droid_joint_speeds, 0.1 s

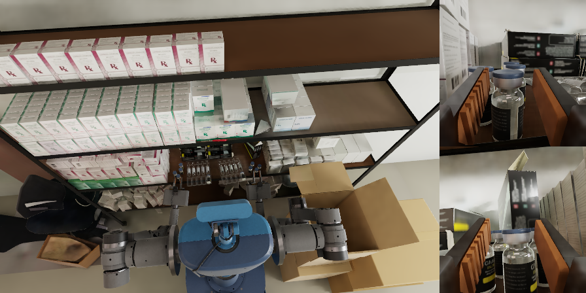R joints -70 94 -30 -94 97 150, 446 -232 45, 88 -1 48, 3 -100 -8, 29. L joints 66 67 -59 91 77 -147, 450 230 44, 96 -14 25, -15 -99 1, 28. Camera -175 25 1278, 56 -4 -83, -9 -100 -1

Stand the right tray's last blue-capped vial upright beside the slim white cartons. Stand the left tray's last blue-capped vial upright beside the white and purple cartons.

[-0.02, -0.05, -0.13, 0.00, 0.02, -0.07, 0.61, 0.03, -0.02, -0.07, 0.01, 0.02, 0.05, 0.61]
